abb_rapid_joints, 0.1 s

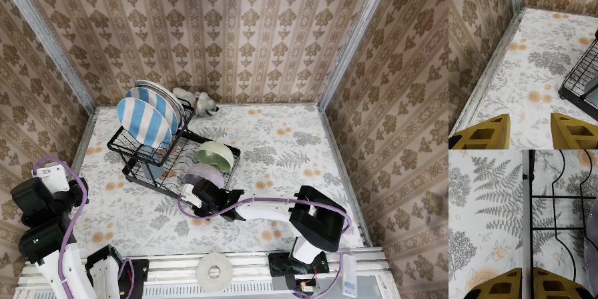R joints 61 93 49 -7 2 -9, 205 44 64, 34 53 -78, 90 -42 11, 5. L joints 32 34 54 -54 12 8, 197 385 270, 80 25 -55, 30 -95 0, 30. Camera -136 -34 924, 56 -3 -83, -4 -100 1
T_ROB_R: MoveAbsJ [60.9,92.6,49.0,-6.7,2.2,-8.6], vmax, fine, tool0;
T_ROB_R: g_MoveTo 4.6;
T_ROB_L: MoveAbsJ [32.1,33.5,54.2,-54.1,12.0,7.9], vmax, fine, tool0;
T_ROB_L: g_MoveTo 30.3;

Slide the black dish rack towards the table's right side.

T_ROB_R: MoveAbsJ [60.6,92.1,49.4,-5.7,4.0,-8.4], vmax, fine, tool0;
T_ROB_R: g_MoveTo 0.0;
T_ROB_L: g_MoveTo 29.8;
